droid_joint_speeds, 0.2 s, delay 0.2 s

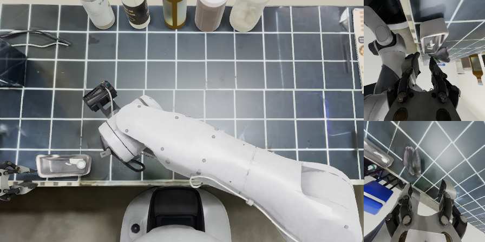R joints -130 94 156 -78 55 27 65, 377 117 163, 12 18 -98, 65 -75 -6, 70. L joints 79 50 -45 -110 -112 39 -58, 244 399 104, 8 -58 -81, 100 4 6, 22. Camera 301 2 857, 13 -2 -99, 0 -100 2

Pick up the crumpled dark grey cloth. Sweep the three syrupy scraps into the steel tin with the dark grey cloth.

[0.00, 0.00, 0.00, 0.00, 0.00, 0.00, 0.00, 0.42, 0.00, 0.00, -0.01, -0.01, 0.00, -0.01, 0.01, 0.81]
